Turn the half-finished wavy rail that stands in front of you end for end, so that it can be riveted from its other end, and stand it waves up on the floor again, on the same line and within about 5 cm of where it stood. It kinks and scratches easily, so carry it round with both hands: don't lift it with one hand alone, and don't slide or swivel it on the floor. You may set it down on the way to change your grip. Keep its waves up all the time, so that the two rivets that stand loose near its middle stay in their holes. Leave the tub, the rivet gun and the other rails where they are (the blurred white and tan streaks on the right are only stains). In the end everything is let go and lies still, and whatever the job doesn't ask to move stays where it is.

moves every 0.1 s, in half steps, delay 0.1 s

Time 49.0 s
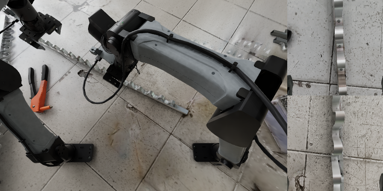C572 R474602308474596514548500588097 L391602350474595515550500587097

hold
hold
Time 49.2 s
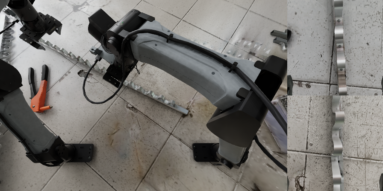C572 R474602308474595514548500588097 L391603350474595515550500587097

hold
hold
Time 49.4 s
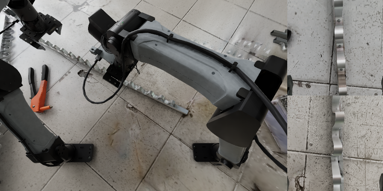C572 R474602308474595514548500588097 L391603350474595515550500587097

hold
hold
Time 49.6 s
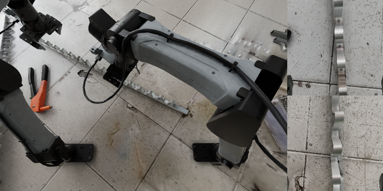C572 R474602308474595514548501588097 L391603350474595515550500587097

hold
hold
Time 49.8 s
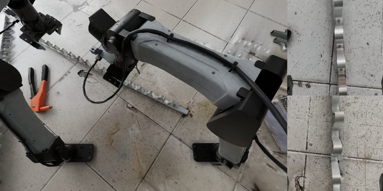C572 R474602308474595514548501588097 L391603350474595515550500587097

hold
hold
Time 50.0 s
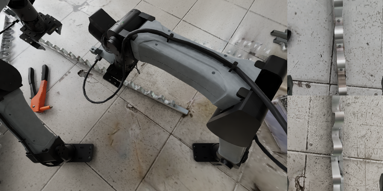C572 R474602308474595514548501588097 L391603351474595515550500587097

hold
hold
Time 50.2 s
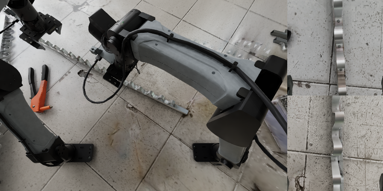C572 R474602308474595514548501588097 L391603351474595516550500587097

done
